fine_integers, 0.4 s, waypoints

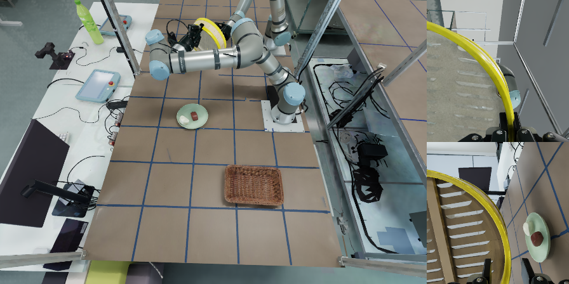R 458 41 246, 53 82 -21, -12 -17 -98, 35. L 522 137 436, -53 -82 21, 12 17 98, 8. Camera 447 1126 1014, 0 -48 -88, -100 -3 2
45818,4113,24641,-17260,5130,-4125,3540,52244,13689,43644,13228,-3873,-4871,808

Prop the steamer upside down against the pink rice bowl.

46834,5827,24088,-17259,5132,-4114,3595,52244,13689,43645,13197,-3864,-4863,28
